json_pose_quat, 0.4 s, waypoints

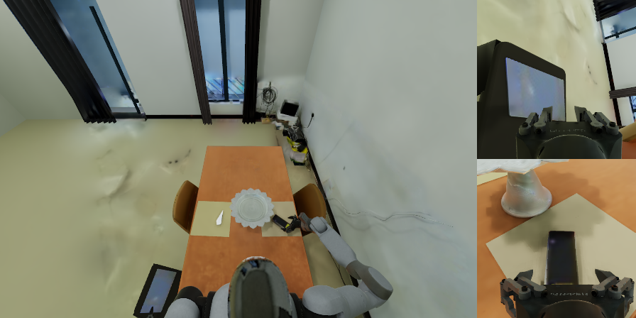R 530 -270 36, 40 51 -76, 79 -61 1, 101. L 41 596 -163, 81 29 -52, 56 -9 82, 38. Camera -54 36 1300, 70 2 -72, 2 -100 -1
{"right": {"position": [0.530, -0.270, 0.036], "rotation": [0.148, -0.843, -0.414, -0.311], "gripper": 0.101}, "left": {"position": [0.041, 0.596, -0.163], "rotation": [0.225, 0.596, 0.635, 0.437], "gripper": 0.038}}

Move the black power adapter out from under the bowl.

{"right": {"position": [0.533, -0.263, 0.020], "rotation": [0.150, -0.844, -0.413, -0.307], "gripper": 0.049}, "left": {"rotation": [0.224, 0.596, 0.635, 0.437], "gripper": 0.040}}
